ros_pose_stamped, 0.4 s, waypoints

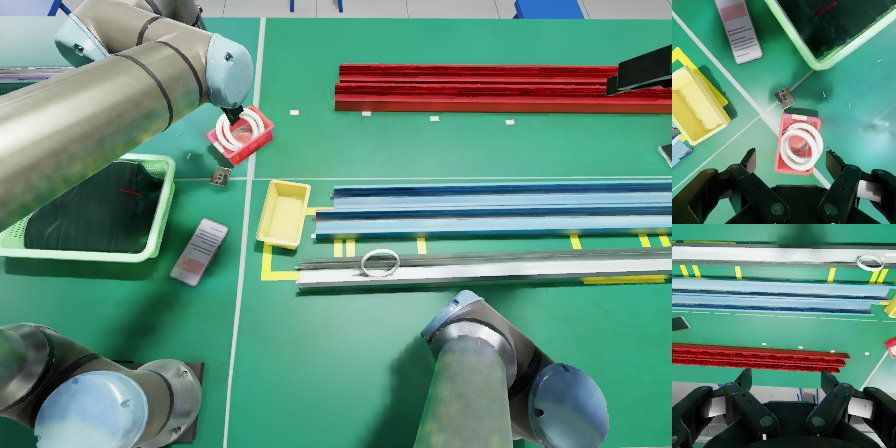R 375 -387 440, 50 -2 -87, -2 100 -4, 88. L 558 229 189, 7 0 -100, 65 76 5, 87. Camera 71 2 747, 38 -2 -93, -2 -100 2
right_pose: {position: {x: 0.3749, y: -0.3873, z: 0.4401}, orientation: {x: -0.016, y: 0.966, z: -0.015, w: 0.259}}
right_gripper: {position: 0.0876}
left_pose: {position: {x: 0.5585, y: 0.2287, z: 0.1887}, orientation: {x: 0.348, y: 0.937, z: 0.013, w: 0.033}}
left_gripper: {position: 0.0873}

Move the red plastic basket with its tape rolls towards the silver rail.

left_pose: {position: {x: 0.5740, y: 0.2005, z: 0.1247}, orientation: {x: 0.406, y: 0.914, z: 0.001, w: -0.002}}
